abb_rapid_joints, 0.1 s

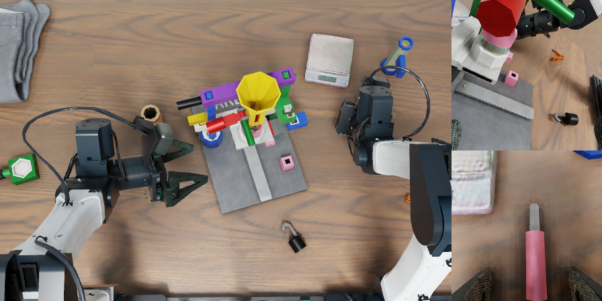R joints 2 112 44 22 10 10, 433 -264 13, 69 -15 -71, -21 -98 0, 54. L joints 0 82 29 3 71 18, 264 95 150, 22 -94 -25, -81 -32 49, 90. Camera 22 38 925, 33 0 -95, 0 -100 0
T_ROB_R: MoveAbsJ [2.4,112.0,43.9,22.1,9.7,10.2], vmax, fine, tool0;
T_ROB_R: g_MoveTo 54.3;
T_ROB_L: MoveAbsJ [-0.2,81.7,29.2,2.6,71.3,17.7], vmax, fine, tool0;
T_ROB_L: g_MoveTo 90.0;

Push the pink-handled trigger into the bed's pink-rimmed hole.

T_ROB_R: MoveAbsJ [1.5,112.6,45.5,21.3,8.5,9.4], vmax, fine, tool0;
T_ROB_R: g_MoveTo 54.9;
T_ROB_L: g_MoveTo 91.0;
